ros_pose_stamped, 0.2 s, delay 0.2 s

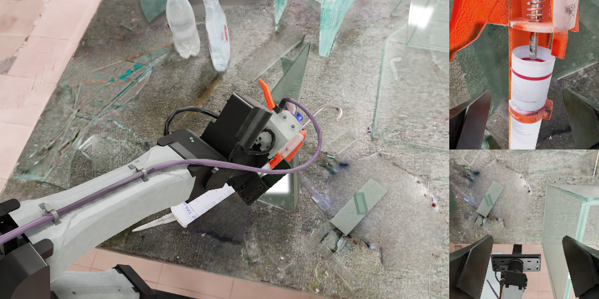R 277 -278 318, 48 -1 -87, -2 -100 0, 87. L 284 87 86, 52 -21 -83, -64 -74 -21, 87. Camera 0 3 709, 44 18 -88, 20 -97 -10
right_pose: {position: {x: 0.2771, y: -0.2778, z: 0.3178}, orientation: {x: 0.968, y: -0.009, z: 0.250, w: 0.001}}
right_gripper: {position: 0.0870}
left_pose: {position: {x: 0.2837, y: 0.0874, z: 0.0857}, orientation: {x: -0.885, y: 0.361, z: -0.293, w: 0.001}}
left_gripper: {position: 0.0870}

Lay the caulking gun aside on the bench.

left_pose: {position: {x: 0.2907, y: 0.0834, z: 0.0728}, orientation: {x: -0.881, y: 0.357, z: -0.309, w: -0.006}}
